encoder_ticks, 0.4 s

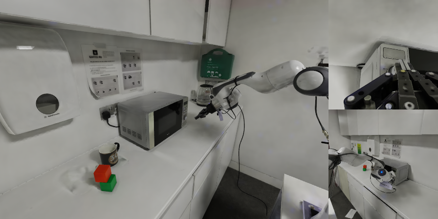R joints -37 29 18 -101 60 152 -94, 743 -219 100, 69 29 -66, -38 92 0, 0. Camera 301 697 549, 60 -72 -36, -77 -64 0
1630,2372,2253,901,2736,3775,977,0

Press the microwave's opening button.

1647,2427,2261,941,2757,3804,960,0
